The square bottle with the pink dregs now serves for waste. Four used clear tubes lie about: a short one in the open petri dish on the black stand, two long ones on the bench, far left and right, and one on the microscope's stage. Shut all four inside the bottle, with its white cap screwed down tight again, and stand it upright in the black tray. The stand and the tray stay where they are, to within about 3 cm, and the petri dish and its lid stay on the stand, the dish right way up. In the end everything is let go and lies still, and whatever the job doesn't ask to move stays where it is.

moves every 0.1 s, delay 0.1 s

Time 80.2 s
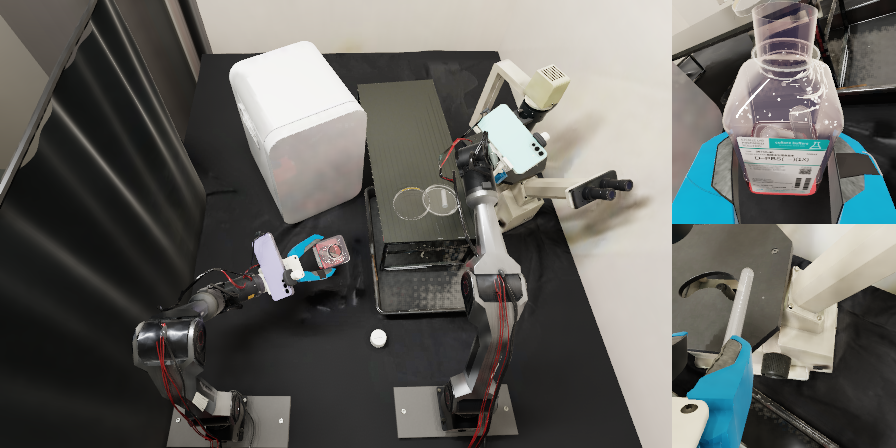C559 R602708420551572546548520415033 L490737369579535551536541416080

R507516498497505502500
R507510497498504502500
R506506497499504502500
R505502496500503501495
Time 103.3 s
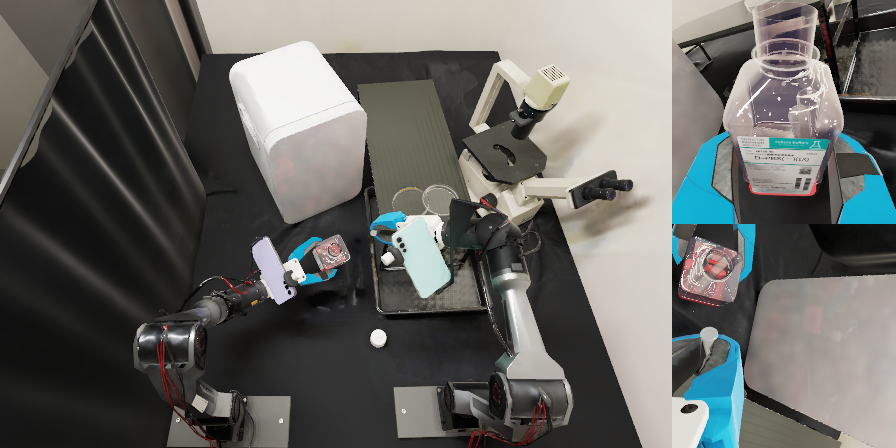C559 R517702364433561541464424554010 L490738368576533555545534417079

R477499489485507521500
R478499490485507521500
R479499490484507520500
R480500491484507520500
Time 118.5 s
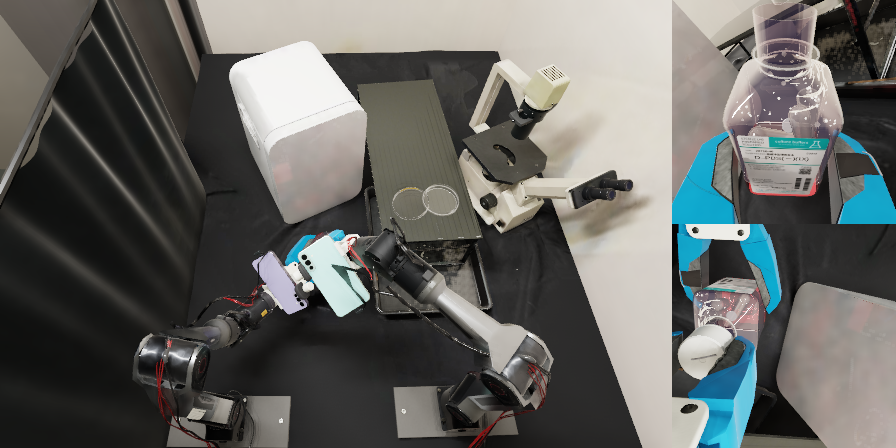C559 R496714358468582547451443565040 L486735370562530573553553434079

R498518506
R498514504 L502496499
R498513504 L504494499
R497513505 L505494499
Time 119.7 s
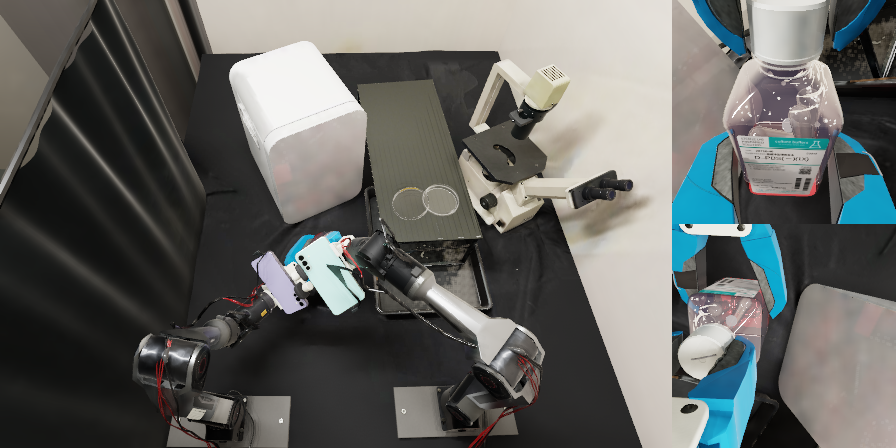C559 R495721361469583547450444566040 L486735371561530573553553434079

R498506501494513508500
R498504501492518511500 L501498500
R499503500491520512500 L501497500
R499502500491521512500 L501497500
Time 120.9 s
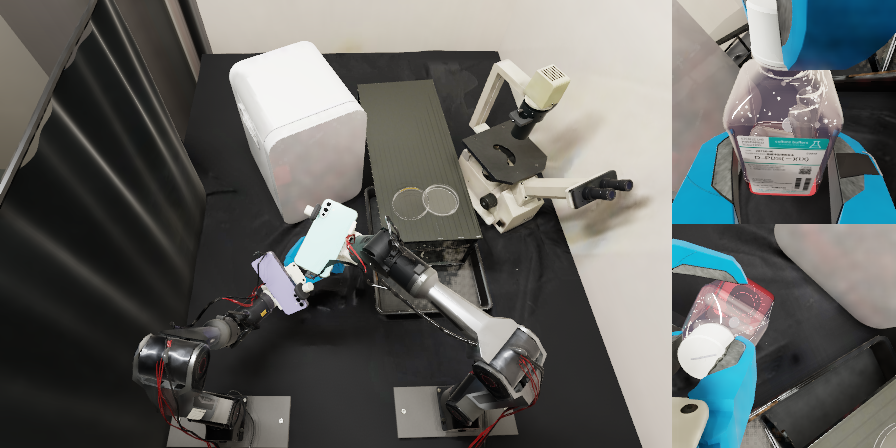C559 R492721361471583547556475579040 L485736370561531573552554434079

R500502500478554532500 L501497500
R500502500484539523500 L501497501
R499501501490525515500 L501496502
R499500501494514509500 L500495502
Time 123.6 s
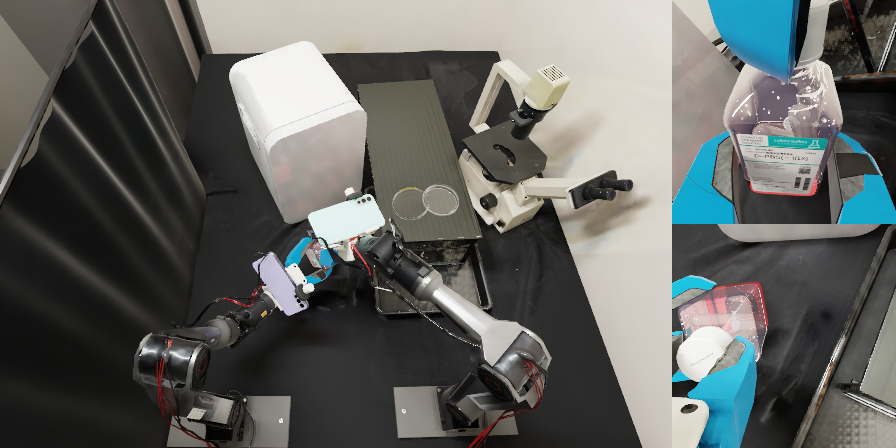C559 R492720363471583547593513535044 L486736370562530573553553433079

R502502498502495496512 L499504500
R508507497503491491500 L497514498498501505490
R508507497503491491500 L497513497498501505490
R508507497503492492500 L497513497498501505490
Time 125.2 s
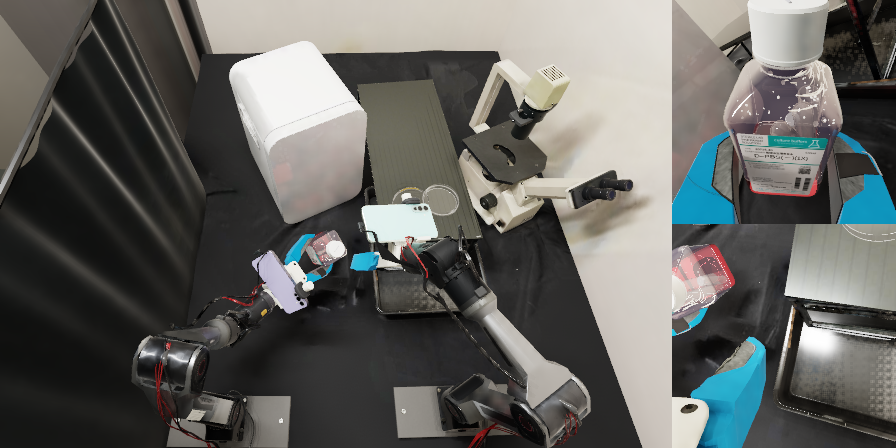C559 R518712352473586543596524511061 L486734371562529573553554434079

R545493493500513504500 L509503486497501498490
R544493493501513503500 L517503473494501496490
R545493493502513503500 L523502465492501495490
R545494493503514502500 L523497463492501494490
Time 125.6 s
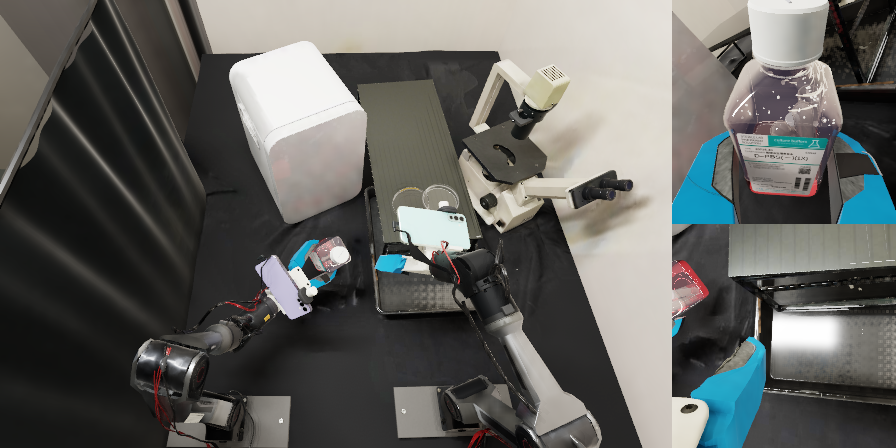C559 R530712350477586545596528497061 L490736365563531571552551431079

R545495493503514501500 L522493465492501494490
R545495493503514501500 L521491466493500493490
R531495495503509500500 L513493478495500495490
R531495495504509499500 L516492482493500494490
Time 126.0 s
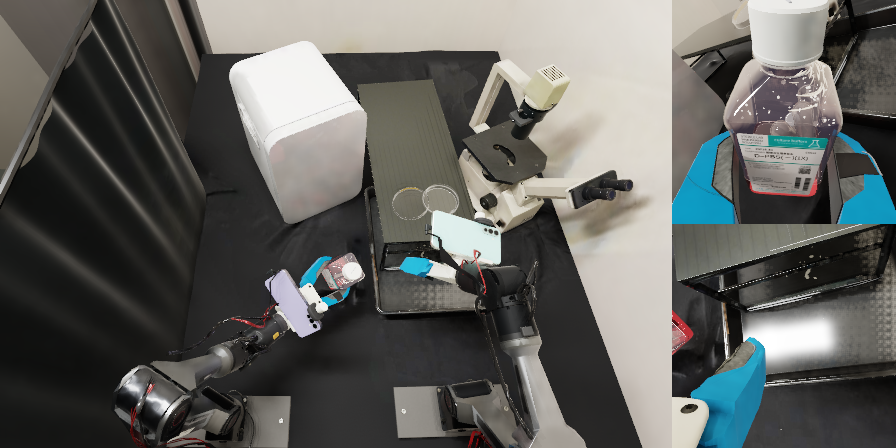C559 R545712348483585549594530481061 L498734353566533567553543427079

R535495494504511498500 L523489483492501492490
R543496493505513498500 L532485480490502490490
R546496492505514497500 L539481488490501489490
R546496491505514495500 L543479496490500489490
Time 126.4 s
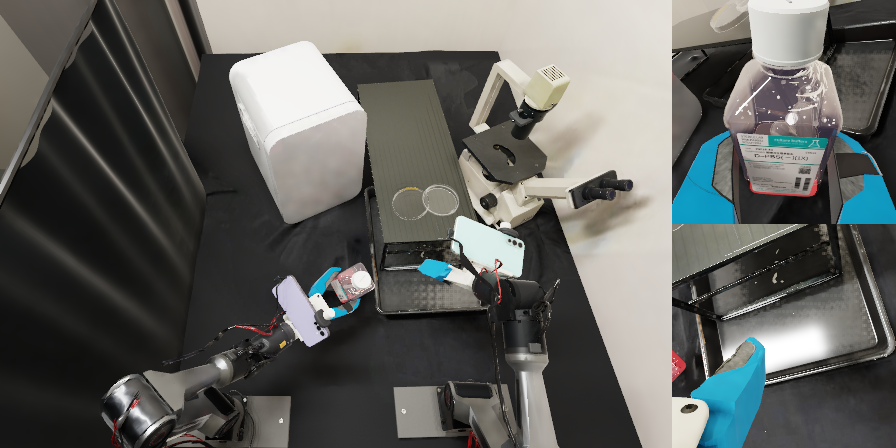C559 R556712347490584553591529470061 L505734345569536562554532422079

R544495490505514495500 L545480501490499489490
R545495489505514494500 L543487505490499491490
R547495488504513492500 L541493507490499493490
R545495488504513492500 L539496509490498494490
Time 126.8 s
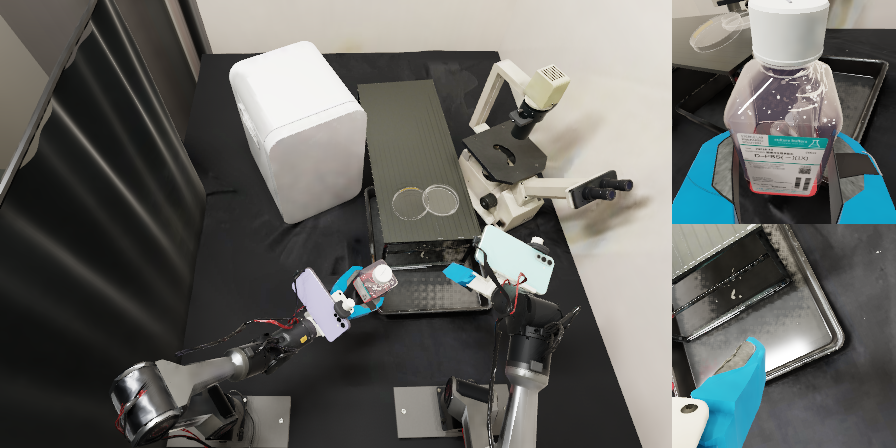C559 R571713344503583556586527456061 L519730345573535559557518420079

R544494487504513492500 L535498509492498495490
R544493486504513491500 L531499510494498496490
R544492486504512490500 L528499510495498496490
R530492492503508492500 L530500510494499496490
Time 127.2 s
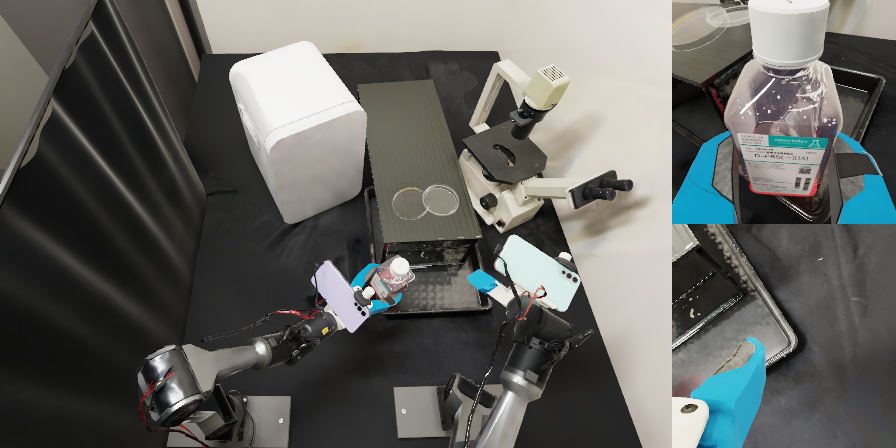C559 R585713339517582555579522443061 L530731347572538558559509420079

R517491497503504494500 L533501511494499495490
R509491501503501496500 L531507510495498496490
R507492500503501496500 L527512508496499496490
R506492500503501496500 L518516505498499497490
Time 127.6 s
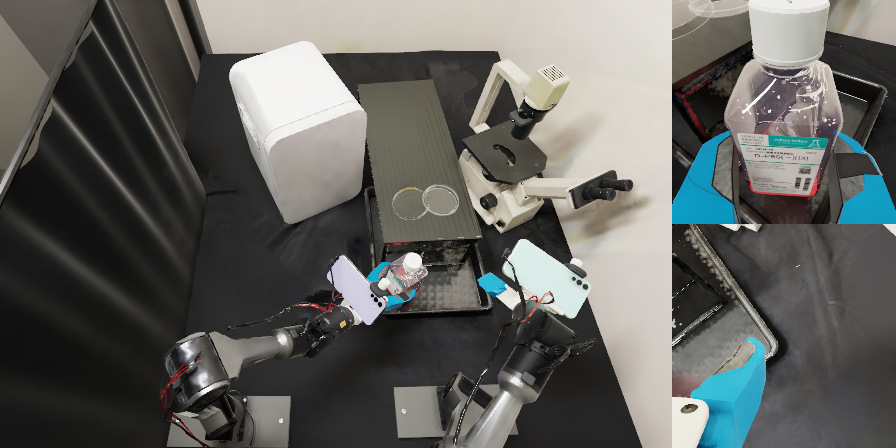C559 R590713337522581555577520440061 L538736350572541556561502421079

R505492501503501497500 L511514504500500497490
R505493501502501497500 L509509502501501496490
R504495500 L507501501501501496490
R503496500 L506501500502501497490
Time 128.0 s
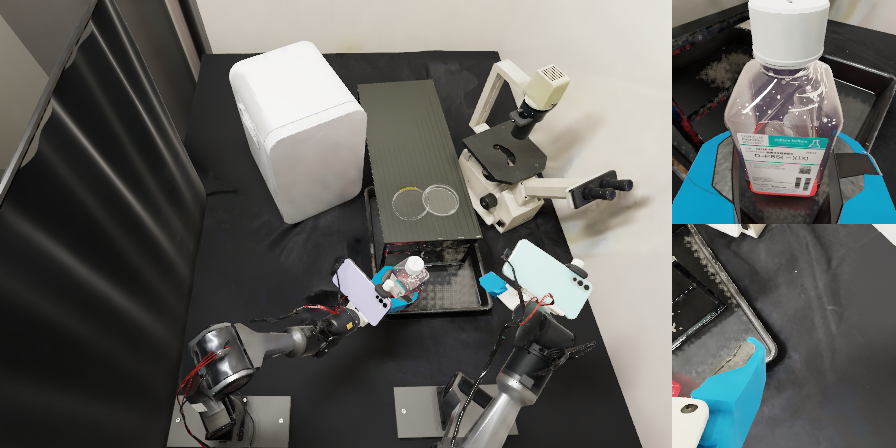C559 R591712338524579556578519440061 L540744351571542557562500422079

R502497500 L504503500
R500498501 L504504500
R500498501 L504504499
R500498501 L505503498
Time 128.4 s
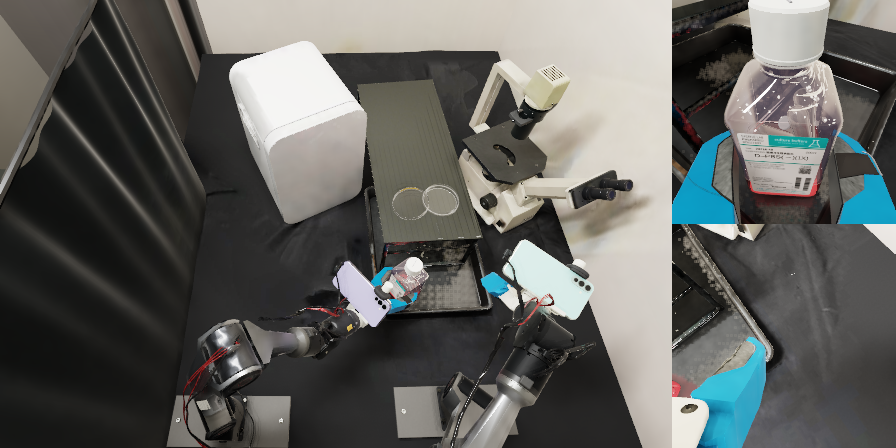C559 R591712337525579556578518440061 L540746352571541557563500422079

L505503498
L505504497
L504504496
L503503495
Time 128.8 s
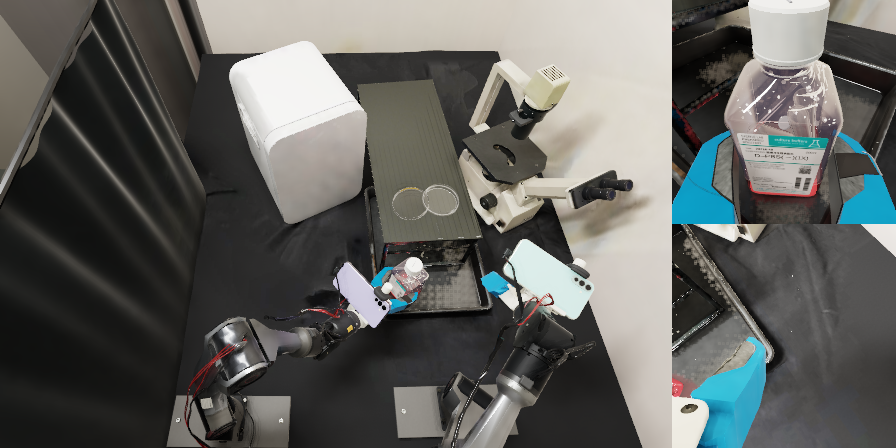C559 R591711338525579556578518440061 L541747352572539558563500422079

L502503495
L503503495
L503503495
L502503495
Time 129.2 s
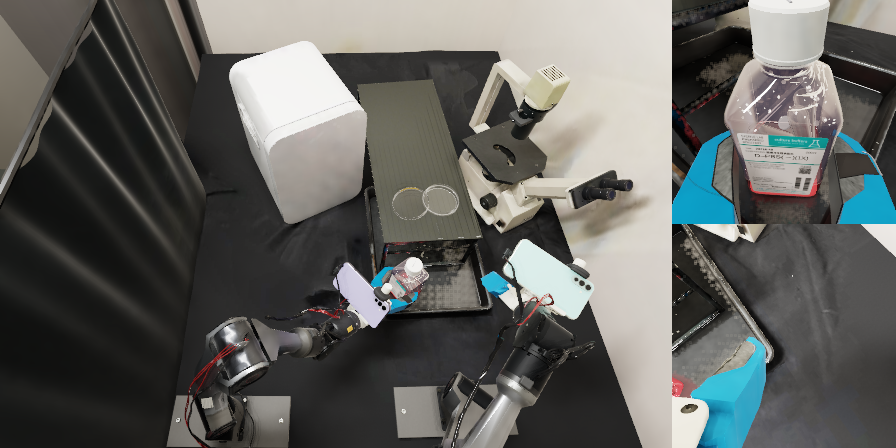C559 R591711338525579556578518440061 L541747352572538558563500422079

L502503496
L501503497
L500503498
L500503499
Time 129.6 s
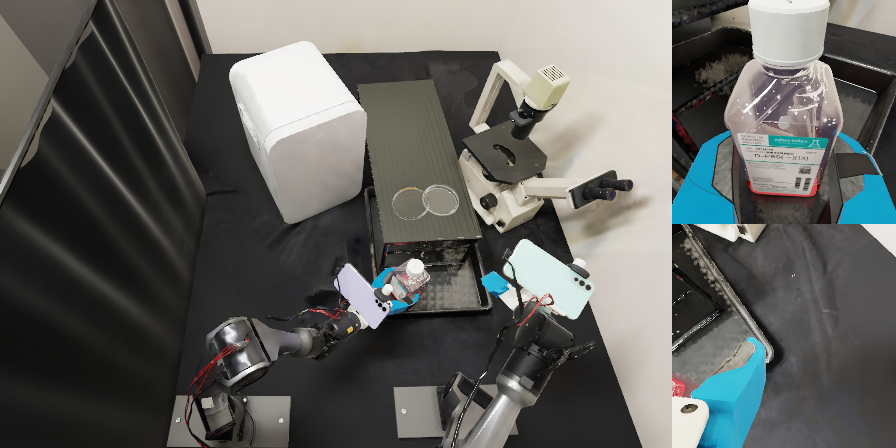C559 R591711338525579556578518440061 L542747351573538557562500421079

L499503499
L499502499
L499502499
L499503500
L500502500
hold
hold
L499502500
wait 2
L500502500499500500516
L500502500499500500516
L499501500499500500513
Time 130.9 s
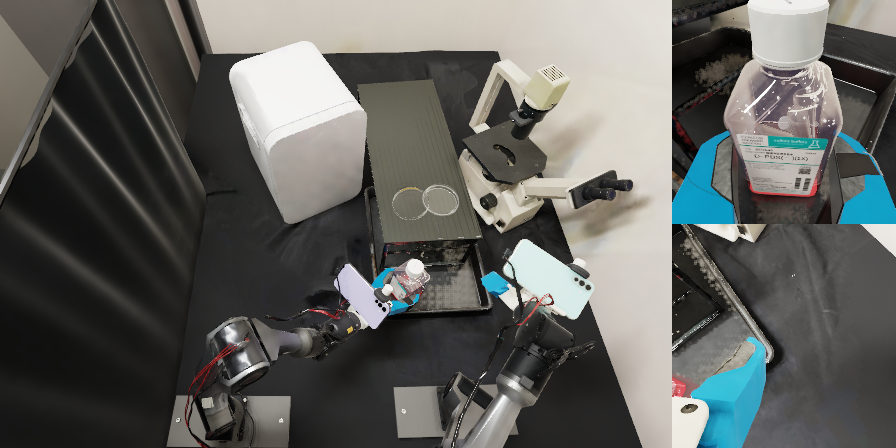C559 R591711338525579556578518440061 L542747351573538557561500421086

L499501501
L499502501
L499502500
L490492493
L481483486
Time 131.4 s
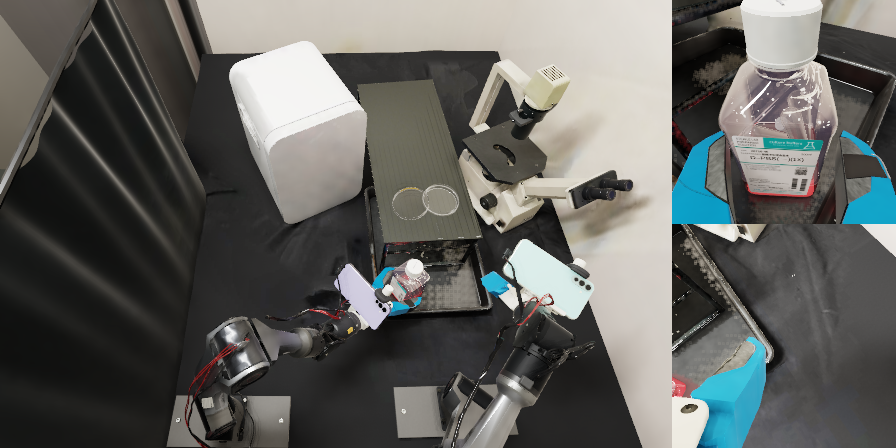C559 R591711338525579556578518440061 L542747350573538556561500421093

L475480482
L475483483
L479488485
L485494489
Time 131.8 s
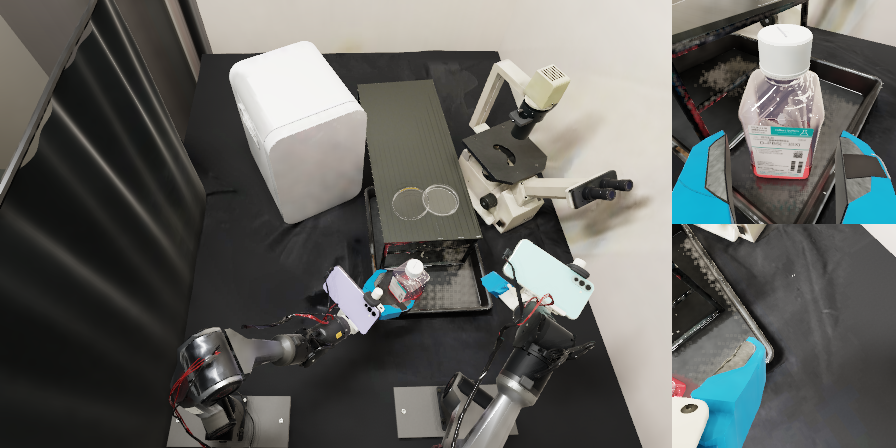C559 R591711338525579556578518440061 L536740346574537556561499421093

L488496491
L488497491
L488497491
L489498492
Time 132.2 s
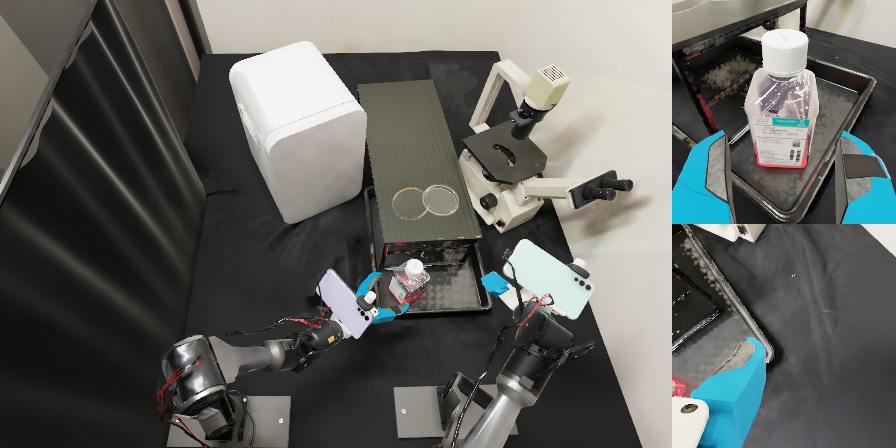C559 R591711338525579556578518440061 L532738343574537556561499421093

L490499493
L490499493
L490498493
L491498494
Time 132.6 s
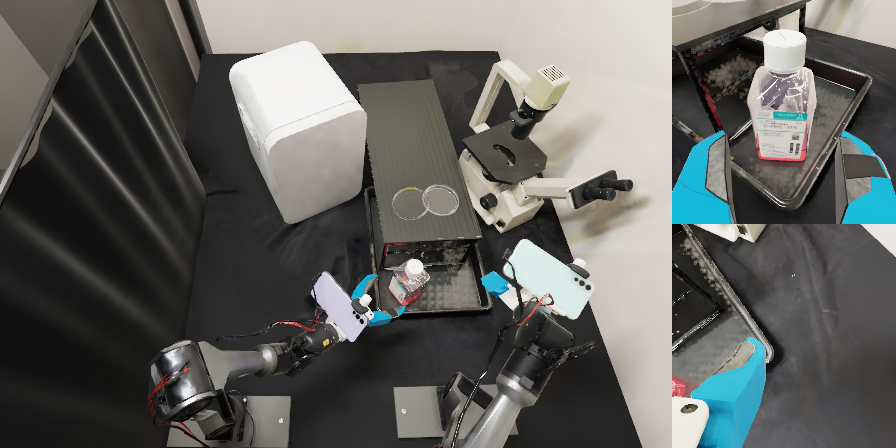C559 R591711338525579556578518440061 L530737341574537556561499421093

L493500496
L495501497
L497502498
L497502498
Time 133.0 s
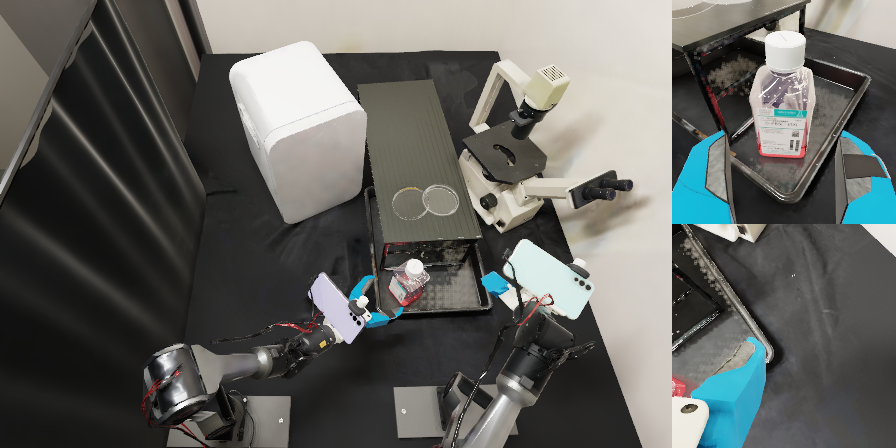C559 R591711338525579556578518440061 L528736340574537556561499421093

L497502498
L497502498
L498501499
hold
hold
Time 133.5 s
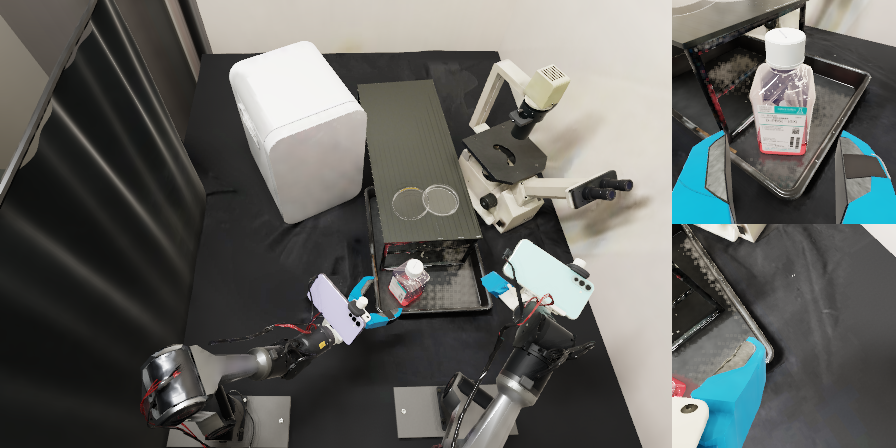C559 R591711338525579556578518440061 L528736340573538556561499421093

hold
hold
hold
hold
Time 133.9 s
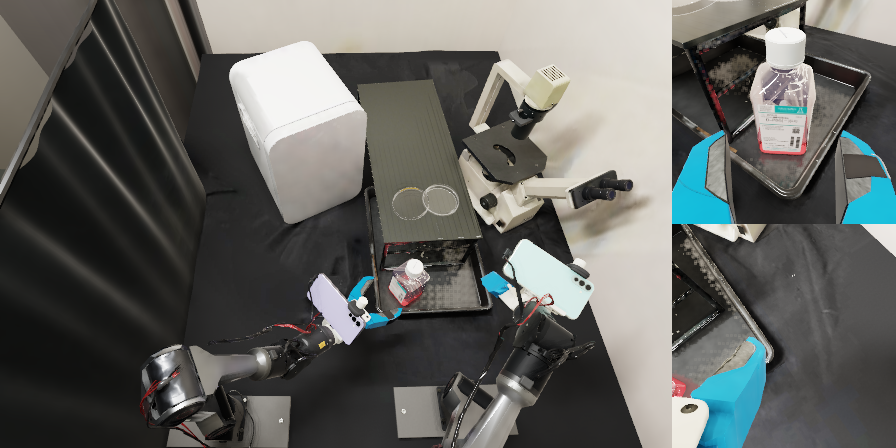C559 R591711338525579556578518440061 L528736340573538556561499421093

hold
hold
hold
hold
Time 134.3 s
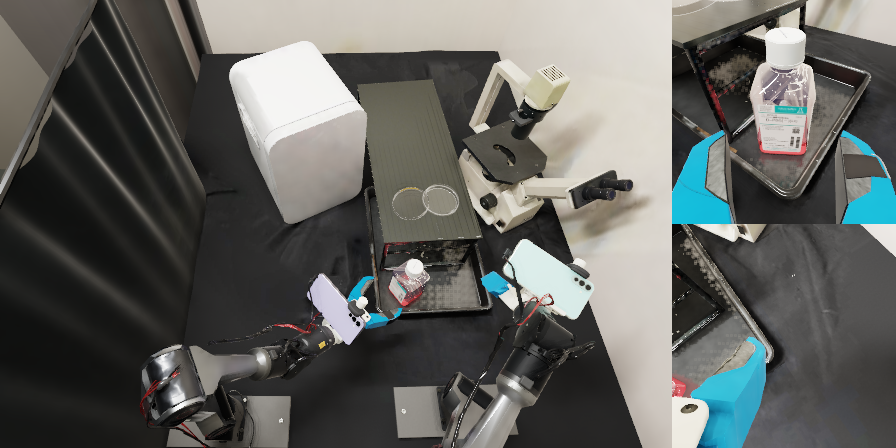C559 R591711338525579556578518440061 L528736340573538556561499421093

hold
hold
hold
hold
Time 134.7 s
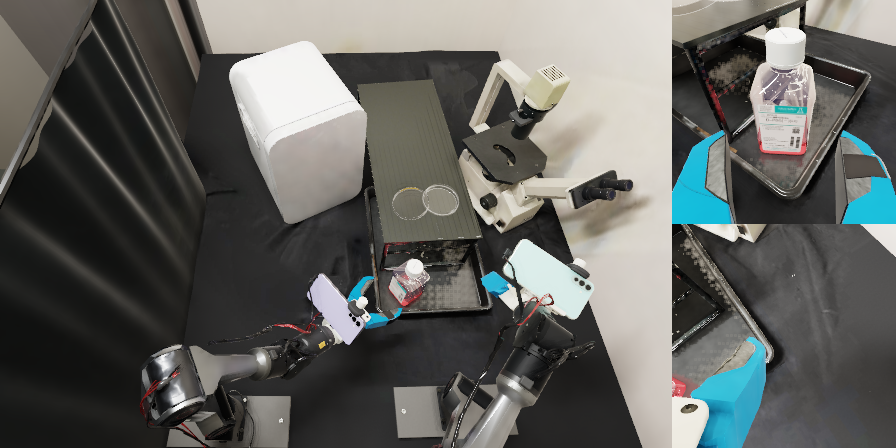C559 R591711338525579556578518440061 L528736340573538556561499421093

done
